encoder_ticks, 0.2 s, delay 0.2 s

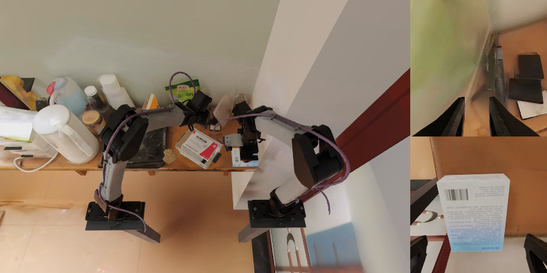R joints 25 90 55 -55 0 -64, 229 -201 82, 0 0 -100, 100 0 0, 89. L joints -43 121 84 -17 -18 -19, 415 -11 84, 61 -15 -78, -30 -95 -5, 21. Camera -184 -23 922, 50 -1 -87, -1 -100 1
2338,3067,2673,1418,2053,1315,89,1555,3425,2998,1853,1841,1829,21

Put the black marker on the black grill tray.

2338,3067,2673,1420,2053,1315,89,1559,3462,3002,1890,1853,1813,21
